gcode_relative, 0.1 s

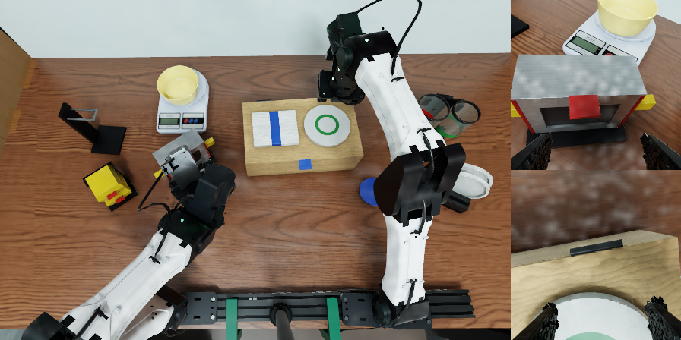R 506 -147 142, 26 -2 -96, -7 -100 0, 49. L 318 205 142, 78 36 -50, 48 -87 12, 53. Camera 64 34 799, 35 3 -94, 1 -100 -3

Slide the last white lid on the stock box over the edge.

T1 G91 G1 X1.4 Y-1.2 Z-6.8 A-0.2 B0.6 C0.1 S50.3
T2 G91 G1 X0.0 Y0.0 Z0.0 A0.1 B-0.2 C0.2 S52.0
